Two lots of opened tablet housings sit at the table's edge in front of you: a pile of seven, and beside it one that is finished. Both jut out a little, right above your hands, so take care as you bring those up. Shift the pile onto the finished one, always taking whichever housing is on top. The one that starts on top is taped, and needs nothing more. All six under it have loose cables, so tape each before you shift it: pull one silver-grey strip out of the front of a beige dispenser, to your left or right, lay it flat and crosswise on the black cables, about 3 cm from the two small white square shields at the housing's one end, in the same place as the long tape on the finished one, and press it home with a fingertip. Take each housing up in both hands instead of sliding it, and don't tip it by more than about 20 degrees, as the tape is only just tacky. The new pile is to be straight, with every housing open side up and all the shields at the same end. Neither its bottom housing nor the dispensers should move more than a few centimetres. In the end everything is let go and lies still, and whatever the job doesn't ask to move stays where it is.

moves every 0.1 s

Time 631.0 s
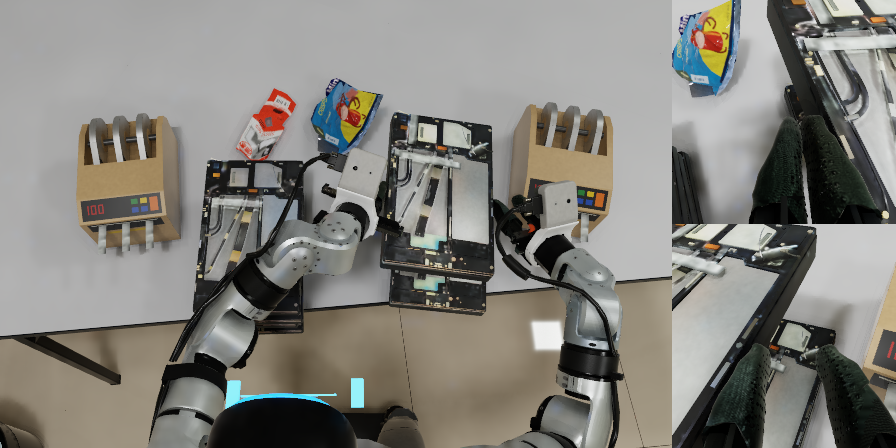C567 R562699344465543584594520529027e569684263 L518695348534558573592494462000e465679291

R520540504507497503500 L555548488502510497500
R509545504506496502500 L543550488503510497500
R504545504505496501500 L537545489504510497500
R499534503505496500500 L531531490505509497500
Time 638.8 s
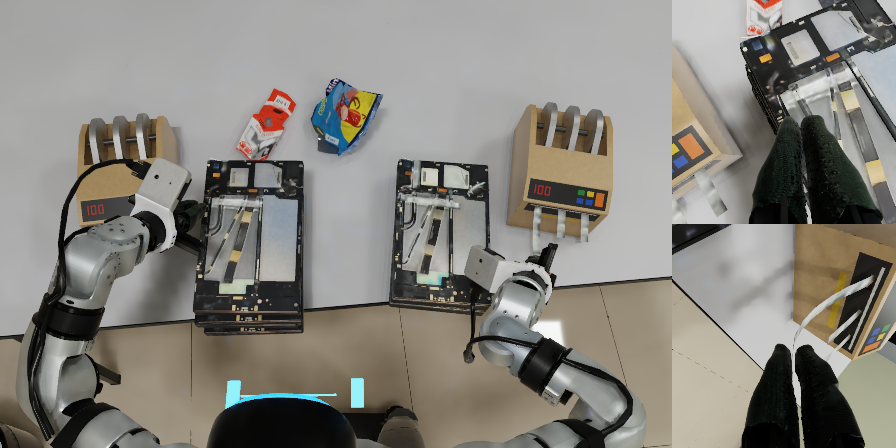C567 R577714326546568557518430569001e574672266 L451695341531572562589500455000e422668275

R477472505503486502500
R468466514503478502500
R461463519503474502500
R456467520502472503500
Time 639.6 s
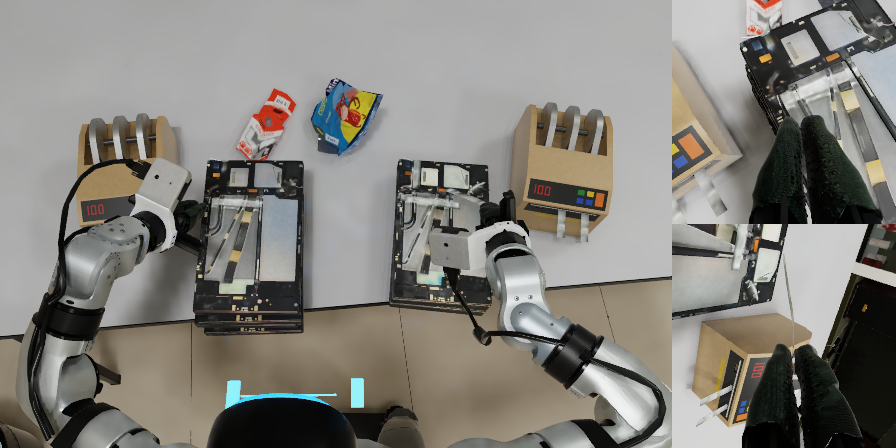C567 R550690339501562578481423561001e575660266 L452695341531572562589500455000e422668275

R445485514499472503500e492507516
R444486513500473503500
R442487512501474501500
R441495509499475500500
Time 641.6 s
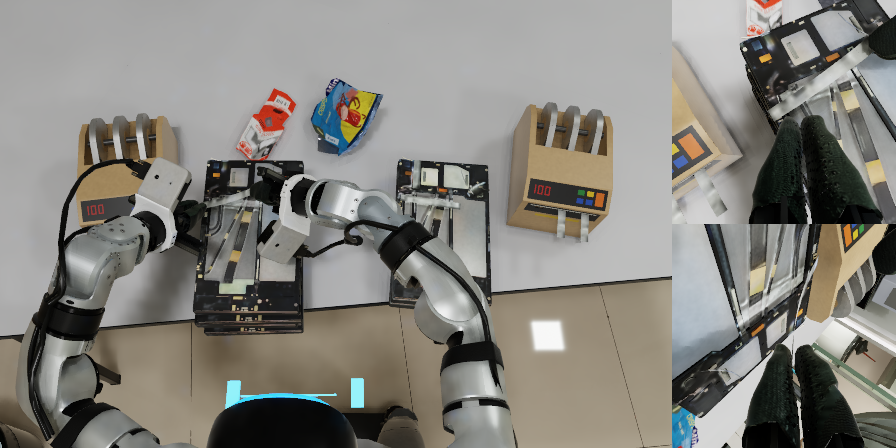C567 R470698347433561542433426502001e531664294 L452695341531572562589500455000e422668275

R509523497
R507518497
R502509497
R498502497
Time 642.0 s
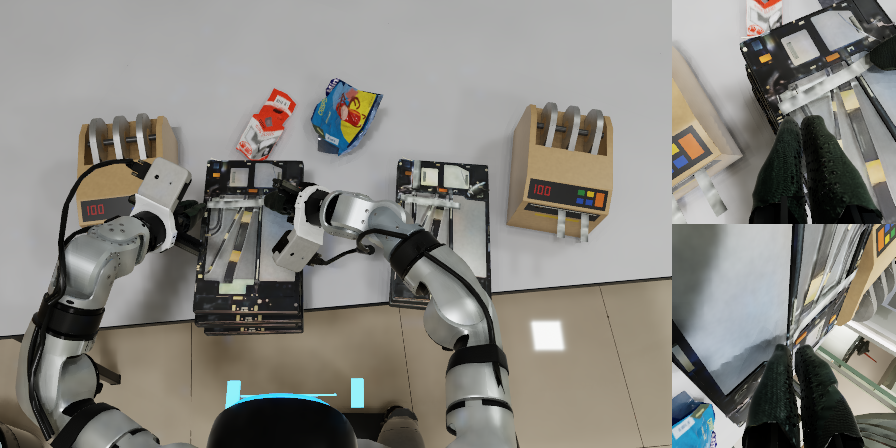C567 R474704347433561542433426501001e534667294 L452695341531572562589500455000e422668275

R496499498
R496498498
R496498498
R495498497
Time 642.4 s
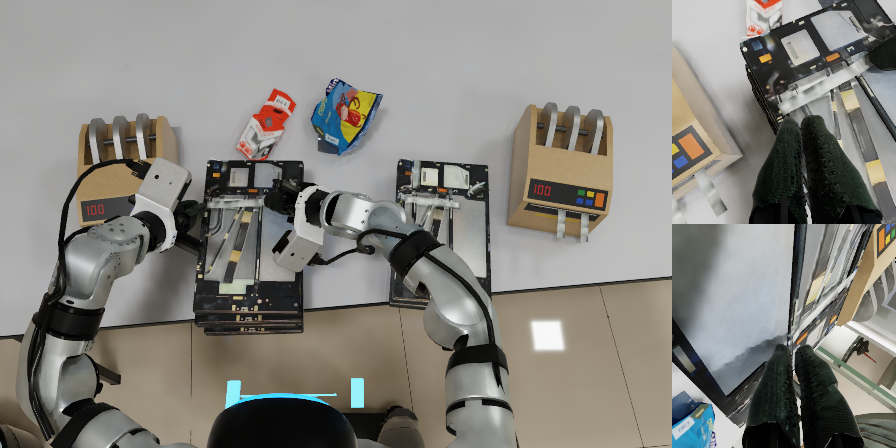C567 R474704347433561542433426501001e533667294 L452695341531572562589500455000e422668275

R496498498
R497498498
R497498499
R498499499
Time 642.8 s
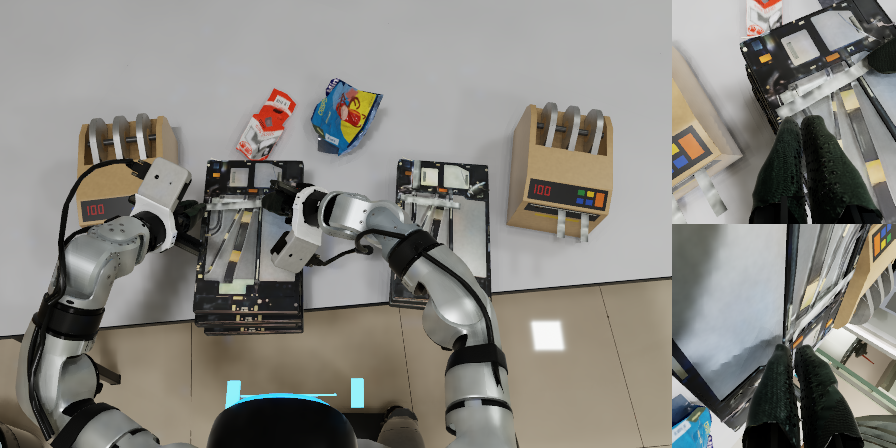C567 R473704347432561541433426501001e533667294 L452695341531572562589500455000e422669275

hold
hold
hold
R500498500500500500529 L512507509
R500497500500500500529 L525515517500499500500
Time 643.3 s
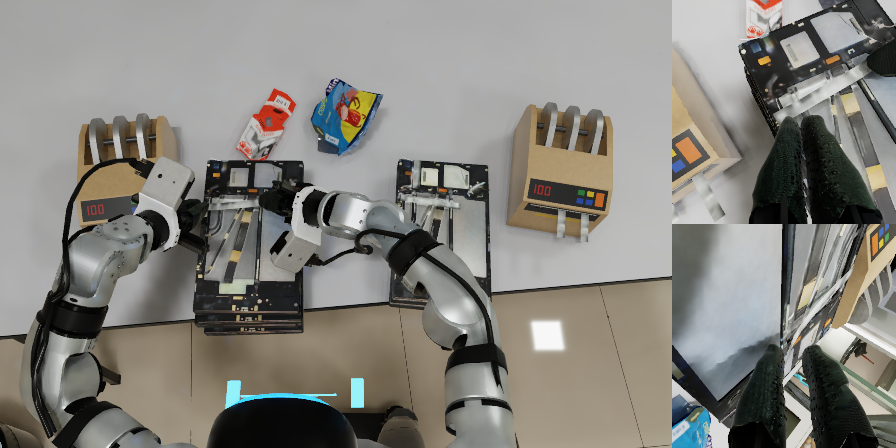C567 R472703347431560541434425500018e533667294 L454696342531572562589500455000e424670277

R500497500500500500518 L528521520
R504503500 L523521520501497501500
R504504500 L511517512501498502500
R504504500 L502515505
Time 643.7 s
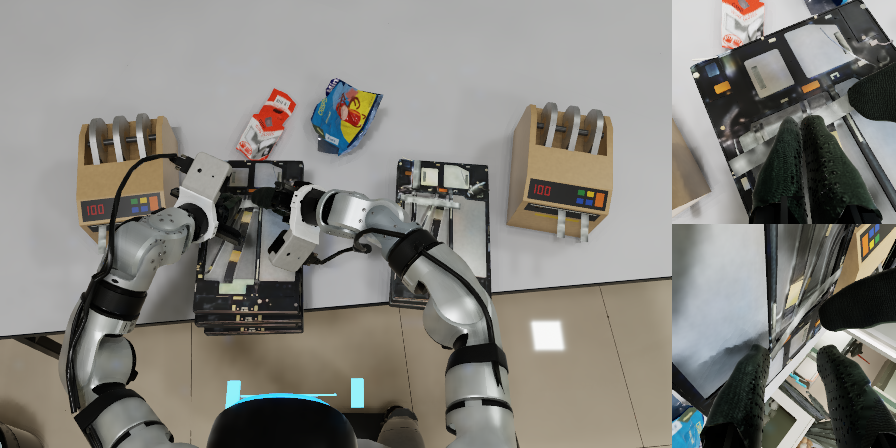C567 R472702346431560541434425499028e533666294 L462704347530572562590500456000e430674282

R503504501 L497512500
R503504501 L498511498499500501500
R511498501 L499510496498500501500
R517492500 L499514495496500502500
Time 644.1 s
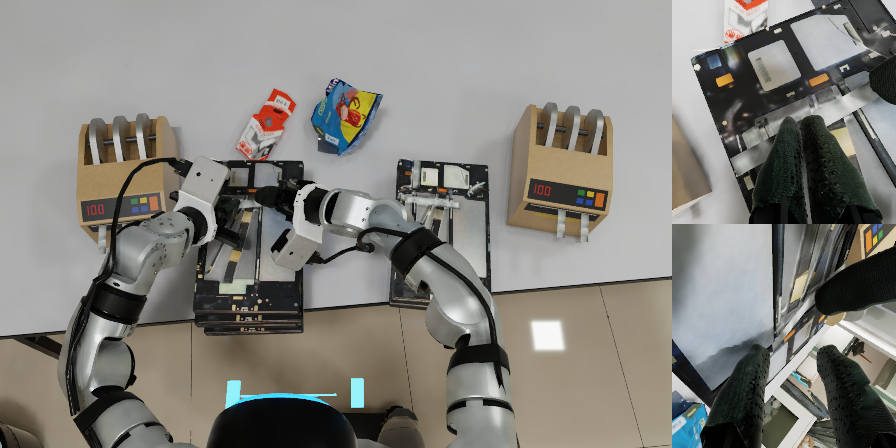C567 R473702347431560541434425500028e534666294 L462705347530572563590501456000e429675281

R516489497496504504500 L498516493495500502500
R507486494493507511500 L498519492494500502500
R501484493488515521500 L498520491493500503500
R501484494485521526500 L497522490493500503500
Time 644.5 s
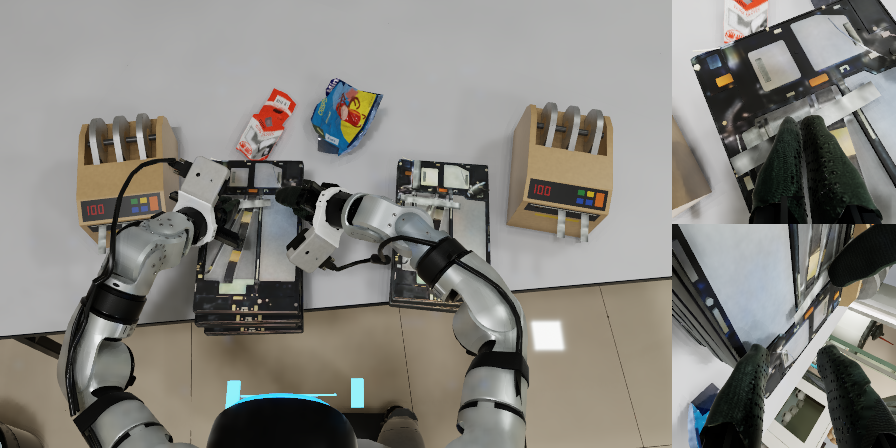C567 R481702345432559544444420519028e543670292 L462705347530572563590500456000e429675281

R502484495483525529500 L498521490493500503500
R502483497483526530500 L499519491493500503500
R503484497483527530500 L498520491493500503500
R505485498483528529500 L499520491493500503500
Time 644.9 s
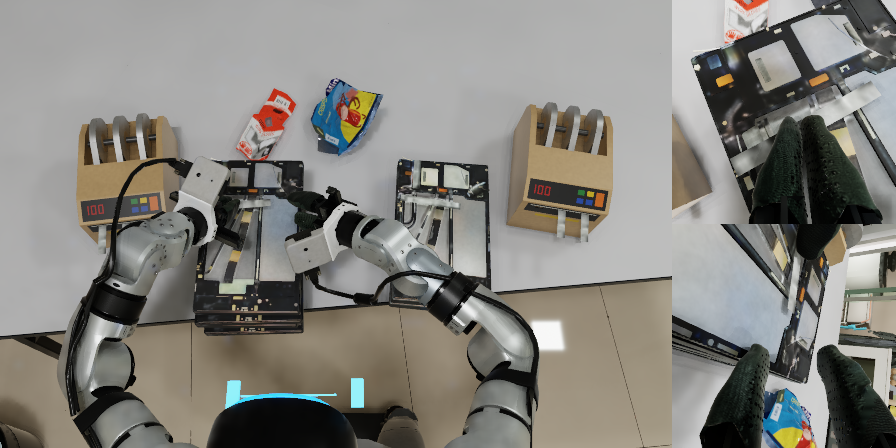C567 R484701343431548554483417553028e549680286 L462705347530572563590501456000e429675281

R506486496483528528500 L500513494496500502500
R508488496483528527500 L501506497498500501500
R511490494483529526500 L502501499499501501500
R513491492483530525500 L501496501500500500500
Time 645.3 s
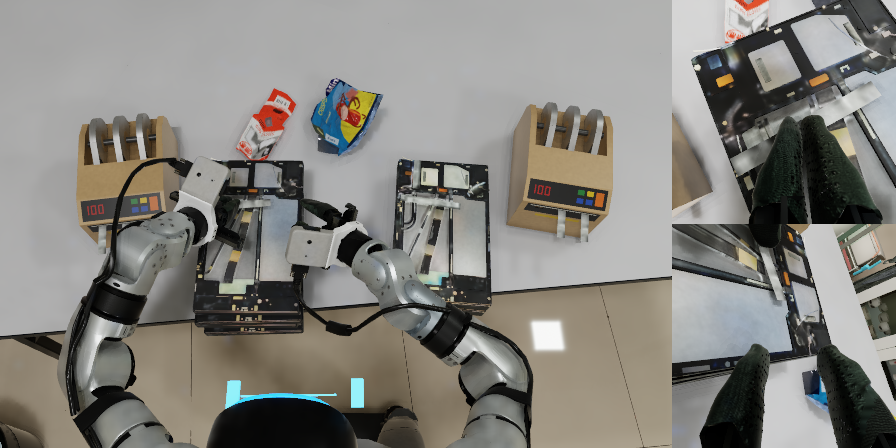C567 R487701340438543566529434570028e547689279 L462705347530572563590501457000e429675281

R515492491483530524500 L501492500
R517494490483531522500 L501488500
R516497491485528519500 L496487495502499496500
R515499491486525517500 L490489490504497493500
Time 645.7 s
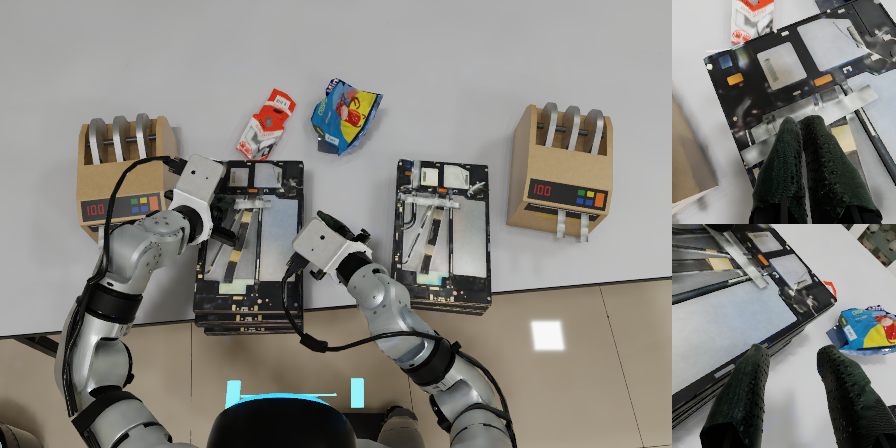C567 R491701336451544575566463565028e540696273 L459703346529572564591500459000e427675279

R511501494491518512500 L480493481508494487500
R507501496494513508500 L476492476511493482500
R504499498498507504500 L475489476513494482500
R501497499500503502500 L478486480513496484500
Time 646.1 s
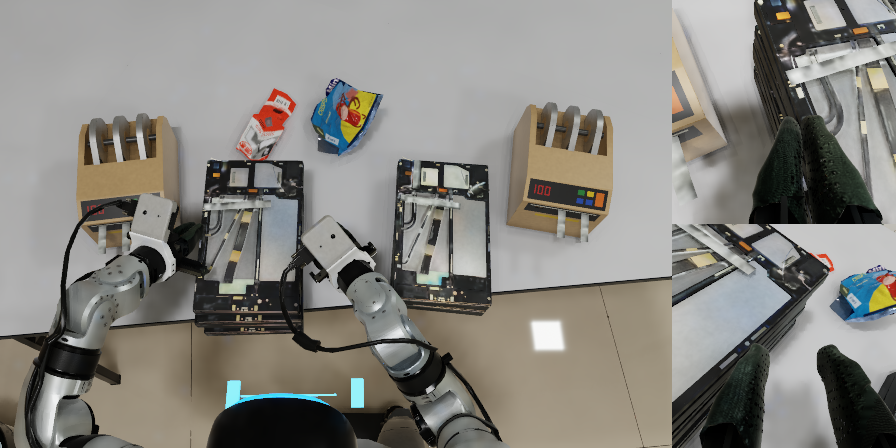C567 R493702335457547577578476558028e534699271 L448706336532562571594487469000e418679263

R500496500 L487487488512498488500
R499496499 L494488494511499491500
R498497499 L499488500508500495500
R498496499 L499491501504500498500
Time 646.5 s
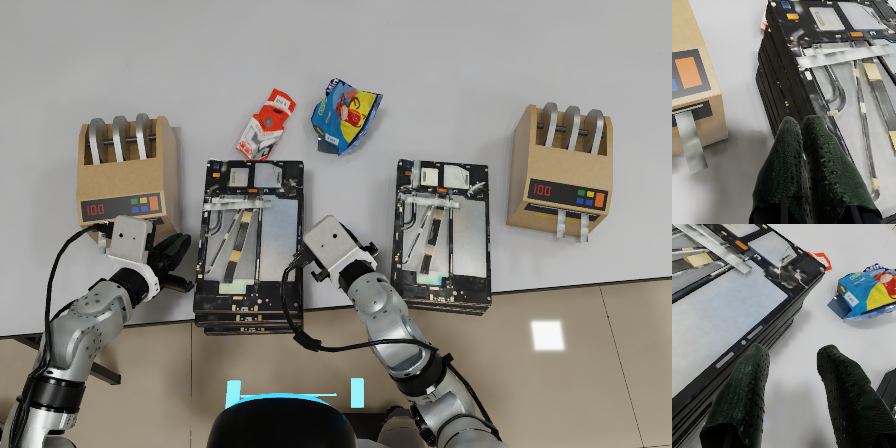C567 R494702335458547578578476557028e534699270 L445705333536553577593480469000e416680254

R498497499 L500494502
R499498500 L500497501
L500498501
hold
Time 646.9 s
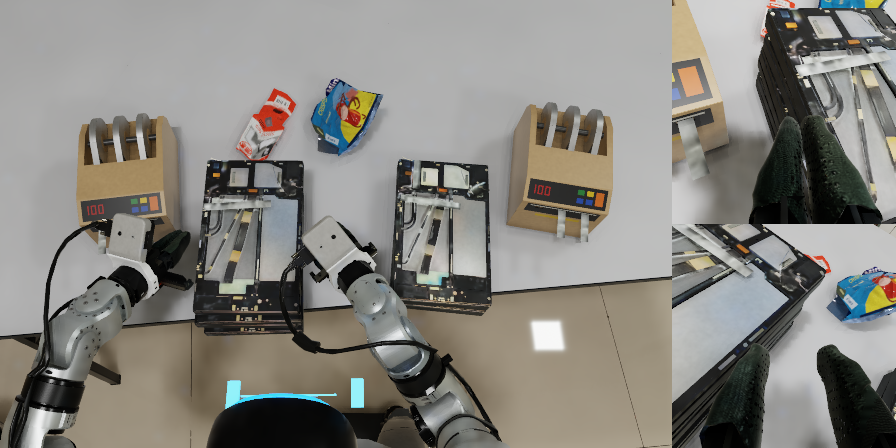C567 R493702335458546578578475557028e534699270 L445703334537551578593481469000e416680255

hold
hold
R500508505 L500508506
R500517511 L500517511
R500522511 L500523511
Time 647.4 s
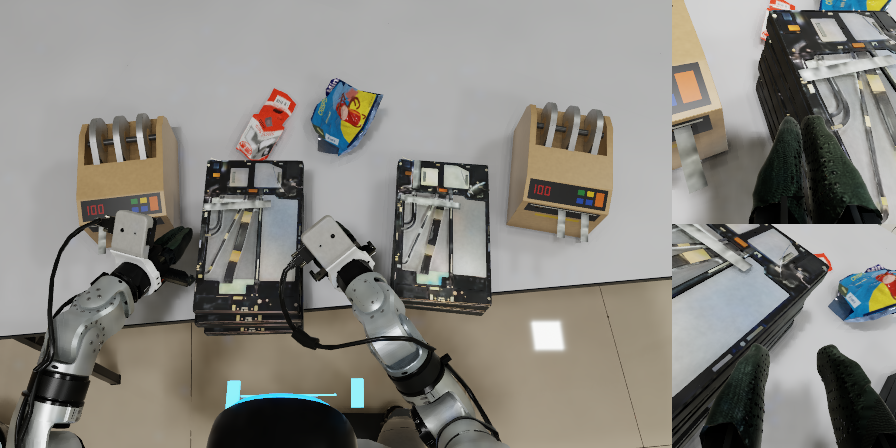C567 R493705337458546578578475557028e534699269 L445706336537550578593480469000e417682256

R500520509 L500524506
R497511505 L503515502
R494504503 L506506501
R488498499501498501500 L512501499500502500500
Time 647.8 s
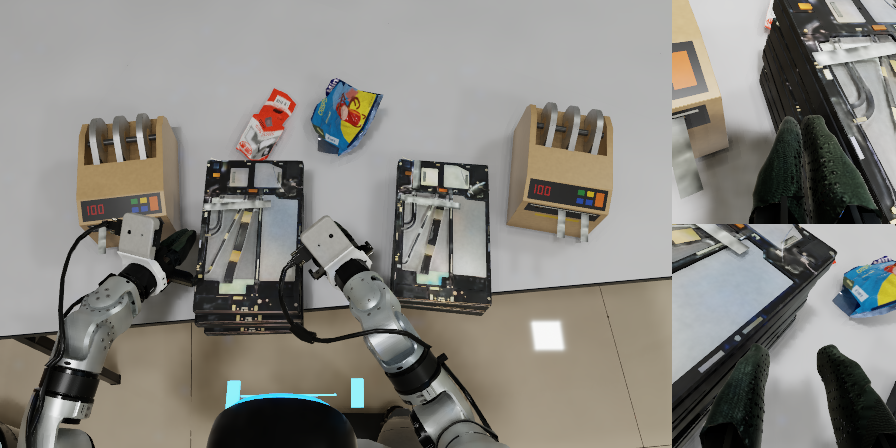C567 R493709338458546578579475556028e534700268 L445711337536551578593481470000e418684257

R484495497501497502500 L517499498500503498500
R483494496501496503500 L518500496500504497500
R481493494500494504500 L519500495500505496500
R481491495501493504500 L518498496500506495500
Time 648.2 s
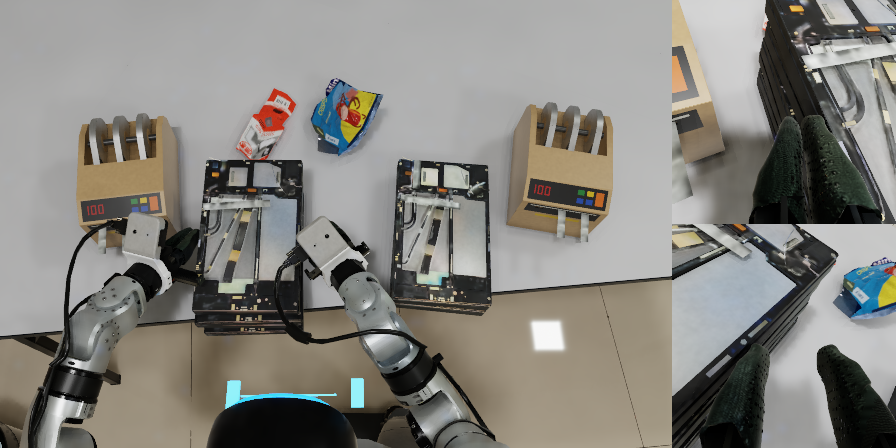C567 R492709338459546579579475555028e533700268 L447710338535551579594482470000e418684257

R482491495501493504500 L518497496500506495500
R494481496502493504500 L530487497500506495500
R506471497502494504500 L542477498501507494500
R527468499502495504500 L564473499501508494500
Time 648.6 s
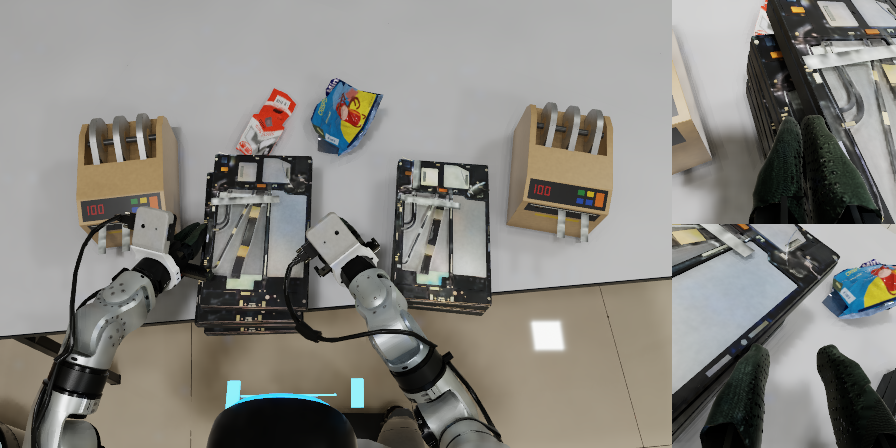C567 R497706339460546579579473555028e537699269 L452706339535550579594482470000e420685261

R540471499501496505500 L577477499500509494500
R546477499500496505500 L583484497498510495500
R544479498500496506500 L580489496498510497500
R543482499501495506500 L580493495498510497500
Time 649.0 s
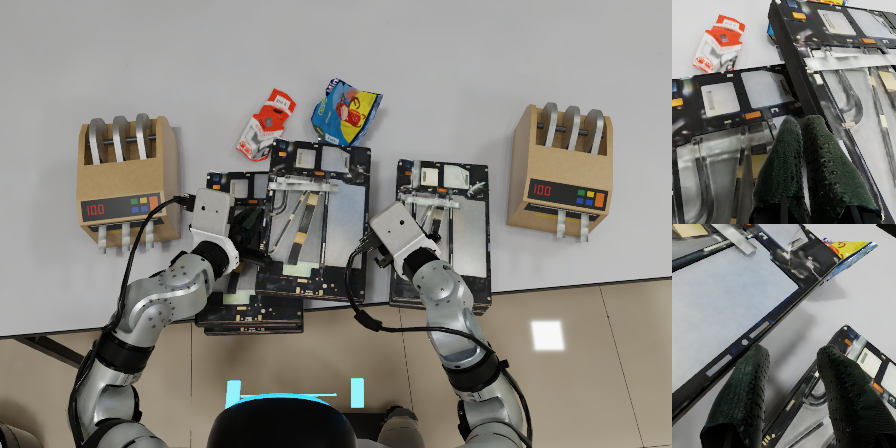C567 R517702340463547580580473553028e549697268 L472700341538549578592481467000e428688271

R544481501503496506500 L579494495498509498500
R545483503503496505500 L579496495498509498500
R545484504503496506500 L580497495498510498500
R546487505503496506500 L581499495499511498500
